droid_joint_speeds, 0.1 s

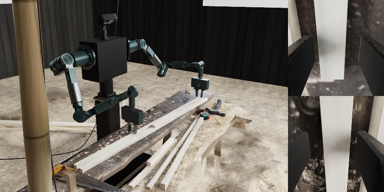R joints -62 78 48 -102 29 113 -36, 361 -171 34, 0 0 -100, 99 -11 0, 39. L joints -103 -48 94 -84 -42 96 97, 448 703 33, 1 0 -100, -100 10 -1, 39. Camera 1331 -1483 870, -52 78 -34, 83 56 0

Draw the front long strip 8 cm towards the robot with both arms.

[-0.02, -0.01, -0.01, 0.00, -0.01, -0.03, 0.00, 0.52, 0.03, 0.00, -0.01, 0.01, 0.00, -0.04, 0.02, 0.51]
